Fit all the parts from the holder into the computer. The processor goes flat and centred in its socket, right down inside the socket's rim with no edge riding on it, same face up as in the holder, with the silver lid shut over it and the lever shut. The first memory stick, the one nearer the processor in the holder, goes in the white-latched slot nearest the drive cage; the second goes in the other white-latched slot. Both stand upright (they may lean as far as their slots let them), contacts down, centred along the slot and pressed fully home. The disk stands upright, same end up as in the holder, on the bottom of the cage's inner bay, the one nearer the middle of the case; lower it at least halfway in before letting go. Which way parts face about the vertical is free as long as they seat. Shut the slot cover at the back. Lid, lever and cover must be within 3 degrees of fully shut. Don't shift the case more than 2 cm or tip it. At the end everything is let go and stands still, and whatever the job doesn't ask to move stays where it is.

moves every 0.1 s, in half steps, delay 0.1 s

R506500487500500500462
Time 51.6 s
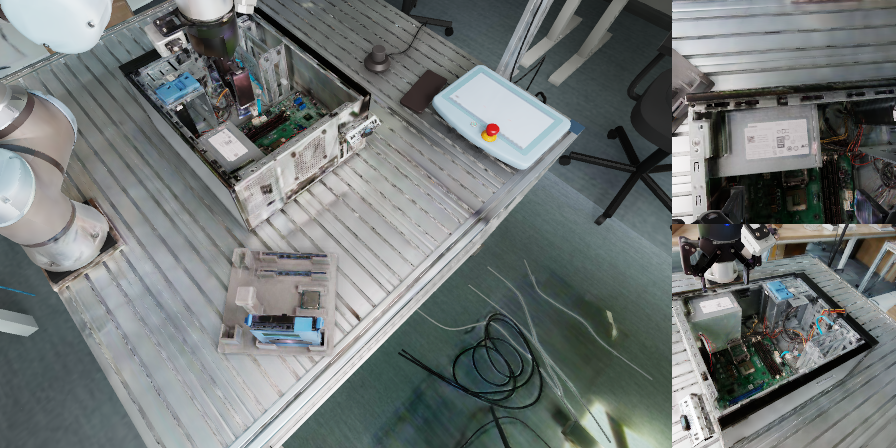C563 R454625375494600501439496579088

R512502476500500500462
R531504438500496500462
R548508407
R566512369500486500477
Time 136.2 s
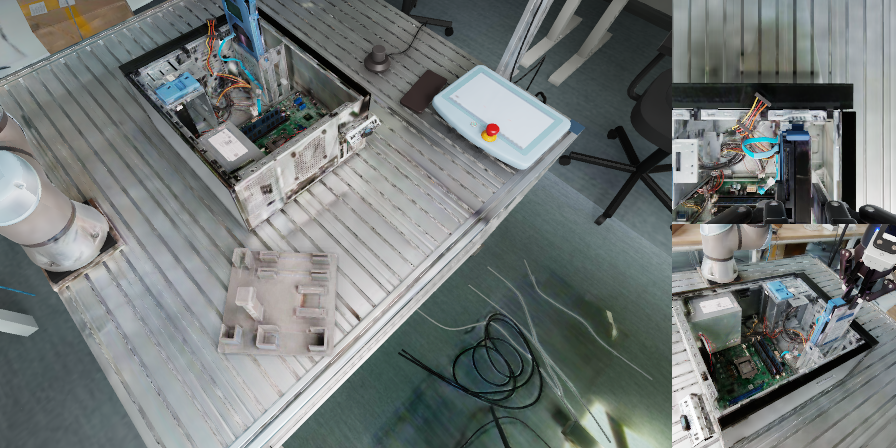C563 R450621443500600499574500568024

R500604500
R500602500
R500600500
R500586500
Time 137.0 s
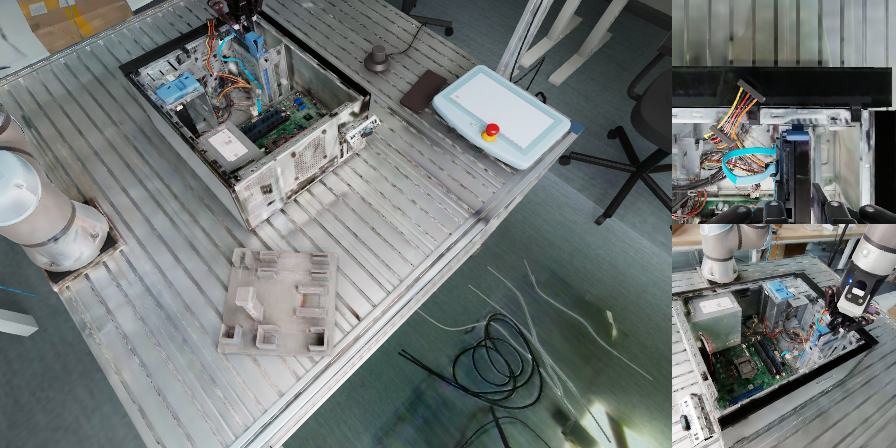C563 R450641443500600499574500568024

R502518500
R502510500
R502504500
hold
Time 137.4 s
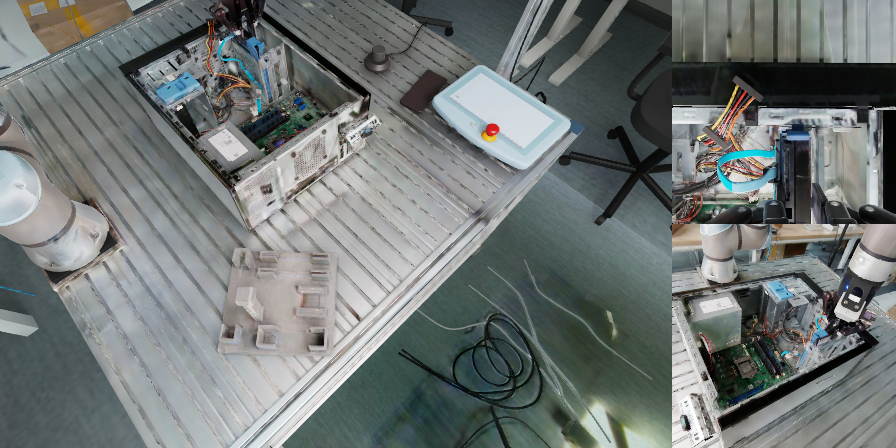C563 R450642443500600499574500568024

hold
R500500500500502500514
R500500500500502500508
R500500500500502500508
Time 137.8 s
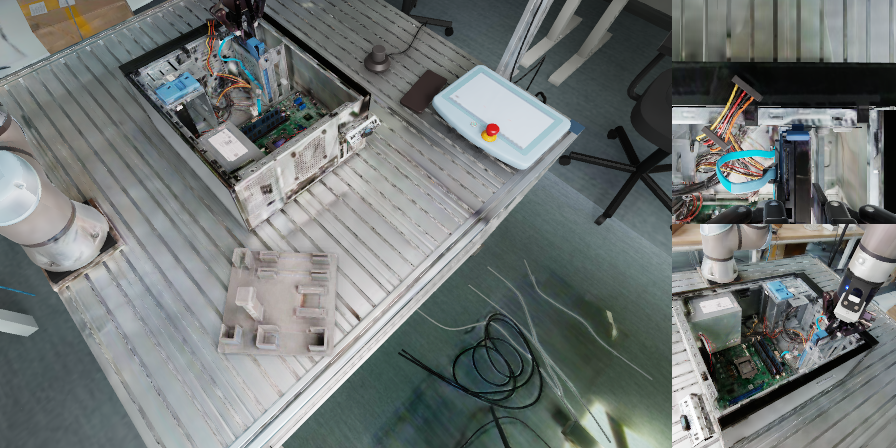C563 R450642443500600499574500568024

R500500500500500500508
hold
hold
hold
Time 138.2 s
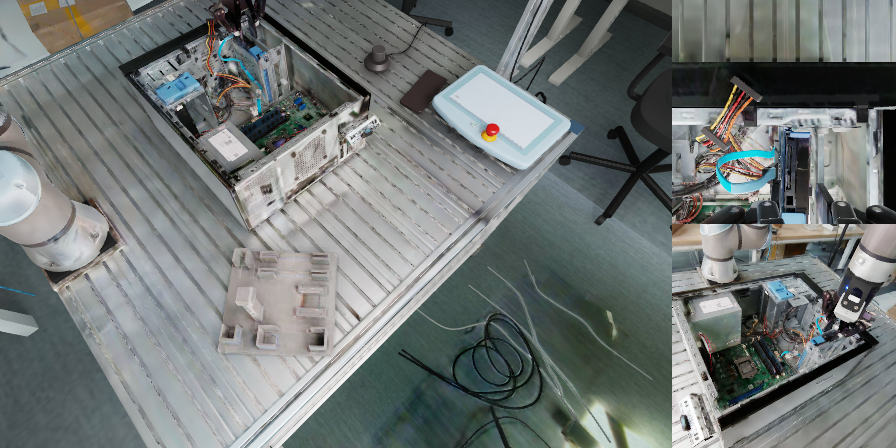C563 R450642443500600499574500567032

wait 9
R500484500
R500470500
R514436486502500500500
R531406475504500503500
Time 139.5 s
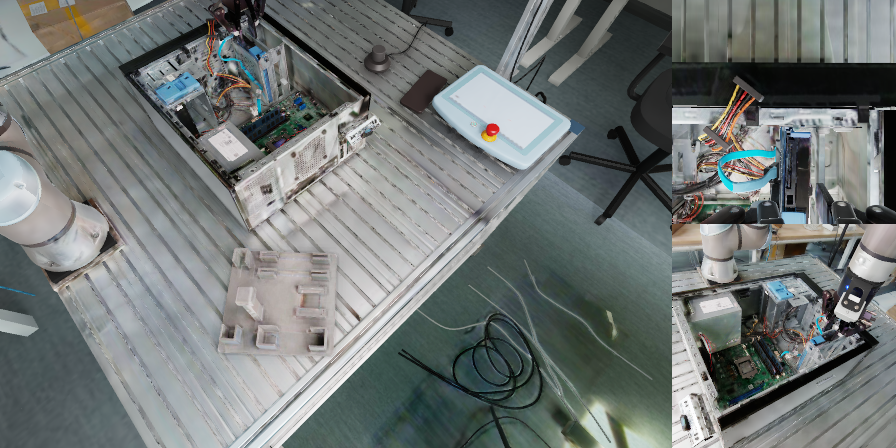C563 R450641443500600499574501568032

R567416438509500506468
R601436407513500510468
R627460381516500513468
R646476364518500515490
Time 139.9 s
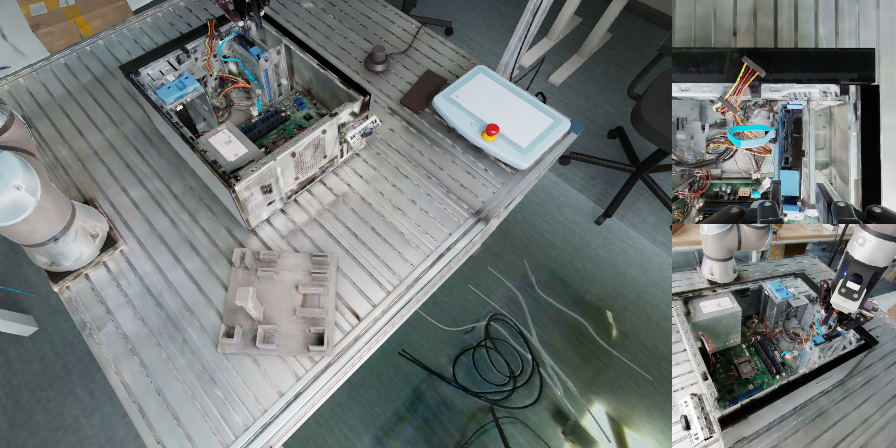C563 R459632435497600502574501568017

R654486355520500515483
R658492352520500515500
R661496348520500515500
R661498348520500515500
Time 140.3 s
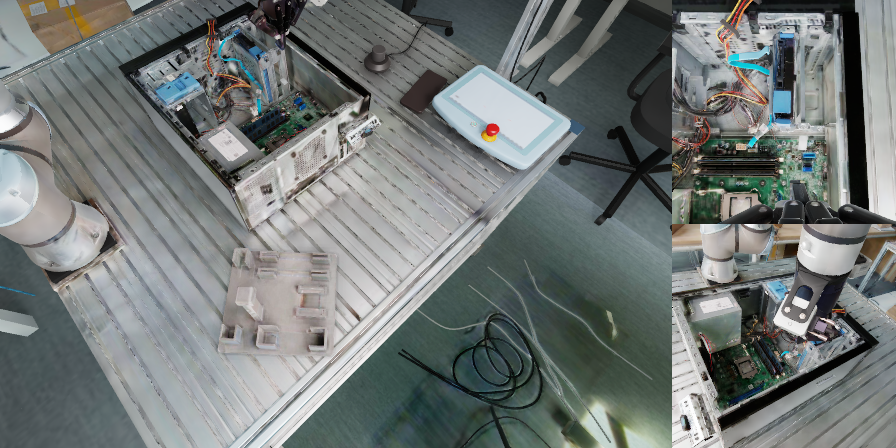C563 R478630418490599510574501568000

R661498346519500517500
R661498346519502517500
R661502346521502518500
R661506346523502520500
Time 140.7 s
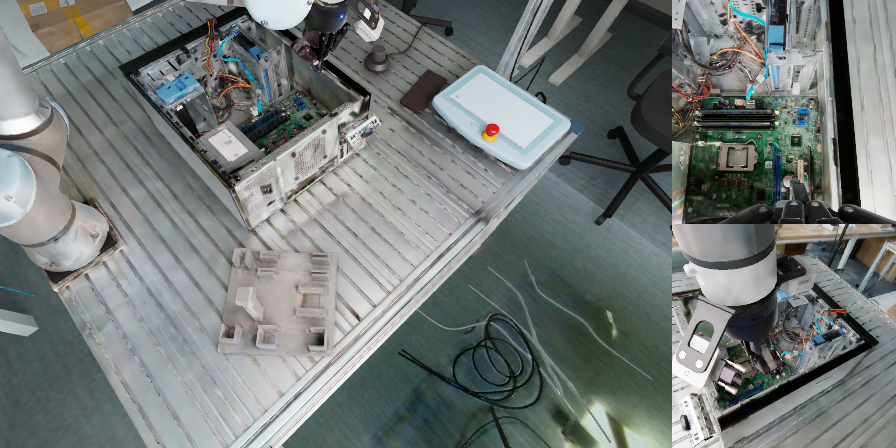C563 R497630399483597518574501567000

R655526349532500528500
R650544351541500535500
R632574366550500543500
R613596381553500545500
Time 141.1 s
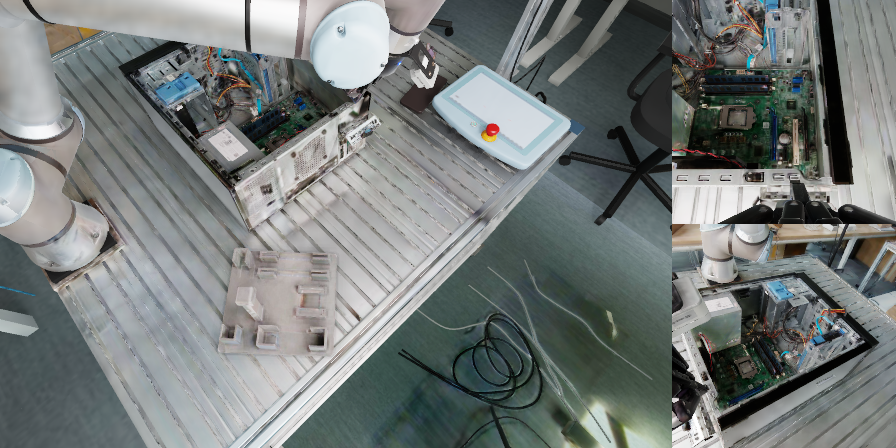C563 R517635380469589533574501567000

R574618419544500538500
R540632456534502528500
R512628488521502518500
R492618509513502510500
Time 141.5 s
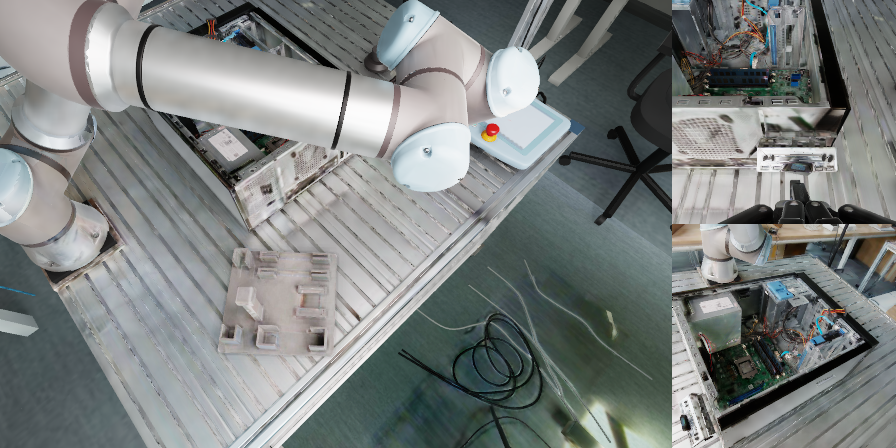C563 R524648373458579545574500567000

R483590519505500505500
R480566523
R483542519
R489524514
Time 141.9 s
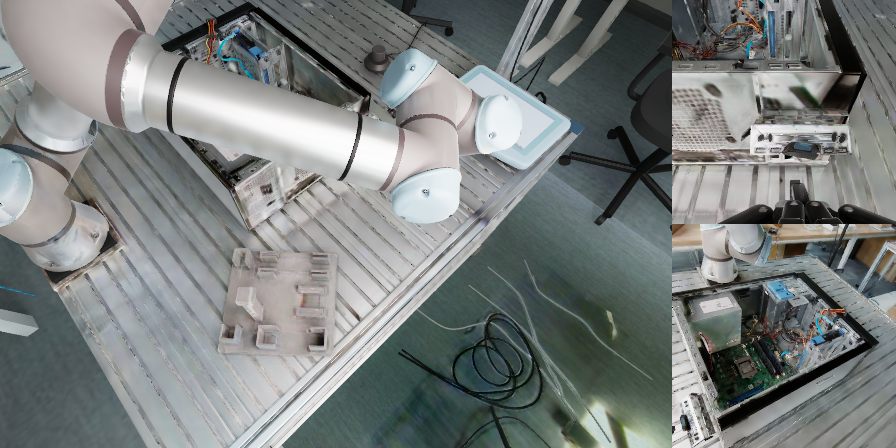C563 R522658374457577547574500567000

R494512509
R497506506
R499502504
hold
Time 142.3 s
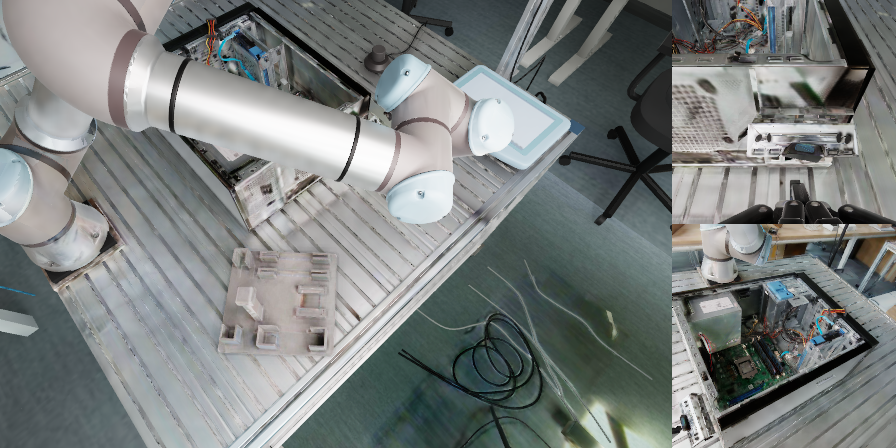C563 R521660375457577547574500567000

hold
R492496511
R485494518
R483476519
R483458517
R488438514
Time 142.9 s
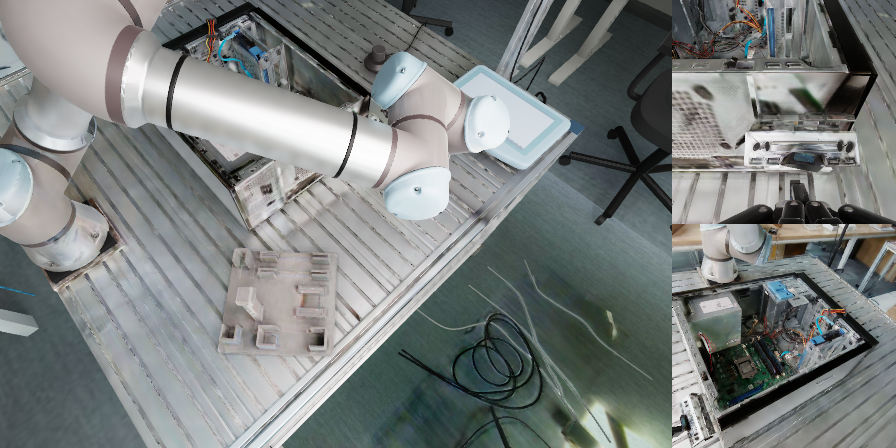C563 R520659377457577547574500567000

R490424511
R486418514
R482416521
R475430528
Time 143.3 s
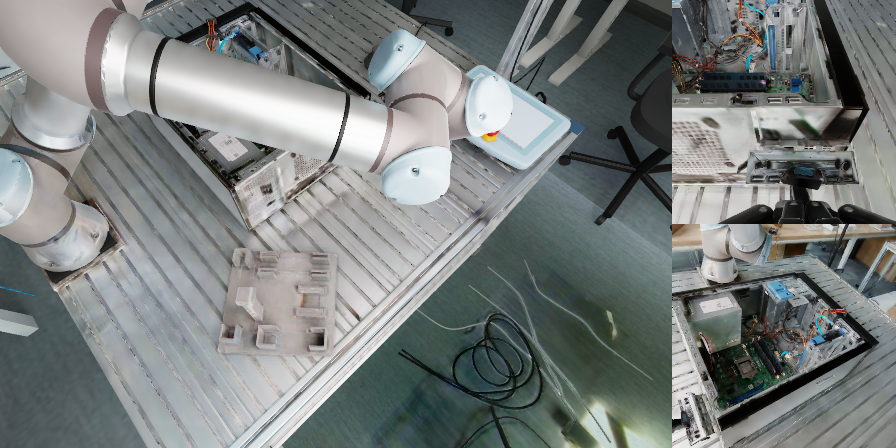C563 R518649379457577547574500567000

R470444536
R468462535
R468478533
R476486522
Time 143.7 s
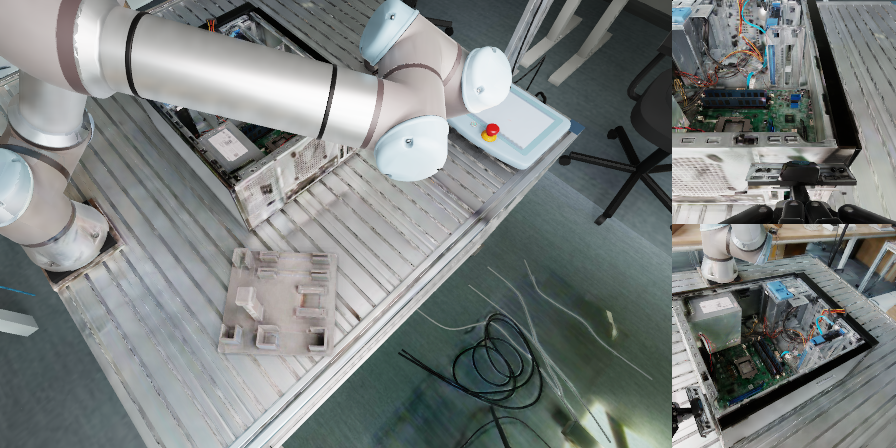C563 R514644384457577547574500567000

R486492514
R493494507
R497496504
R500496502
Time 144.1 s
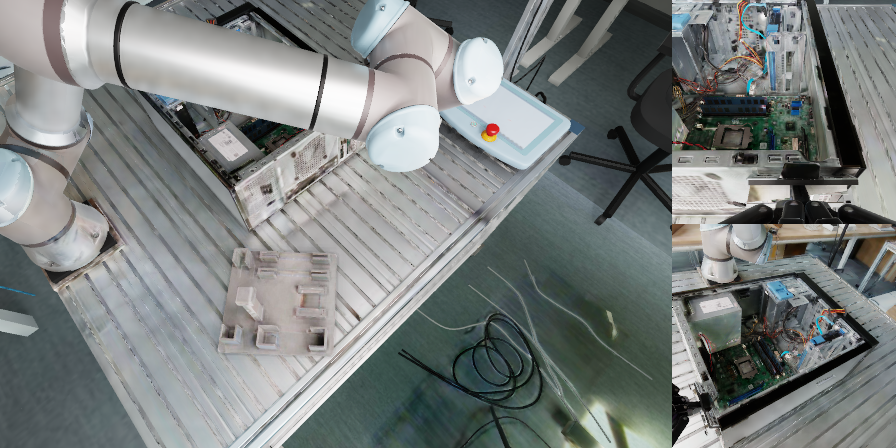C563 R513644385457577547574500567000

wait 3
R500500500
R498500502
R495500503
R495500503
R495502503
R495502503
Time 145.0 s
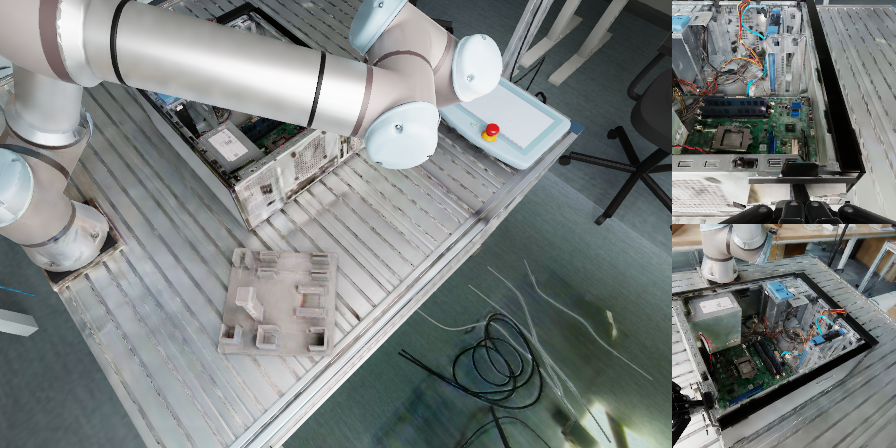C563 R512643385457577547574500567000

R495502505
R495502503
R495502505
R495502505
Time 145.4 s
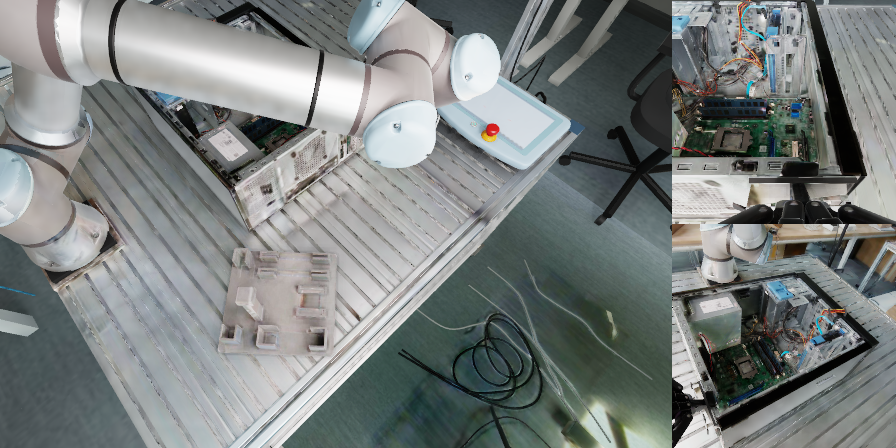C563 R512643386457577547574500567000

R495502503
R495502505
R495502507
R500500500
